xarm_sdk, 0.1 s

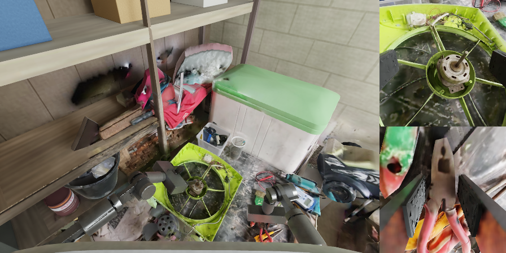R 404 -380 24, -2 -16 -99, -14 -98 16, 31. L 576 9 213, 46 -62 -64, -80 -60 0, 94. Base. Camera 58 2 1023, 74 0 -67, 0 -100 1
right.set_servo_cartesian([404.0, -380.2, 24.3, 170.5, -0.2, -8.4])
right.set_gripper_position(279)
left.set_servo_cartesian([575.7, 8.6, 212.9, 179.9, -50.4, -52.9])
left.set_gripper_position(850)
base.move(0.0, 0.0, 0.0)

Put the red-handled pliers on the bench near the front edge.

right.set_servo_cartesian([404.0, -380.2, 24.4, 170.5, -0.2, -8.4])
right.set_gripper_position(219)
left.set_servo_cartesian([575.7, 8.7, 212.9, 179.8, -50.5, -52.9])
